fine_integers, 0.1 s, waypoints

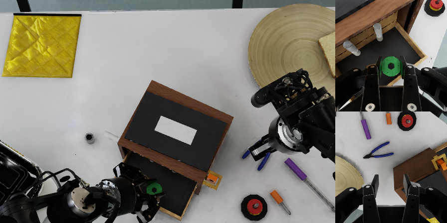R 368 -206 211, 14 9 -99, -47 88 1, 47. L 308 26 77, 25 -56 -79, -90 -44 3, 33. Camera 101 5 1175, 33 -1 -94, -3 -100 0
36816,-20575,21100,-7285,28903,726,4676,30835,2615,7688,22718,-14083,7536,3306

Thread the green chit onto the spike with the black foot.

35526,-20257,21063,-7490,29102,483,4768,30510,1948,12418,22349,-14421,7559,0
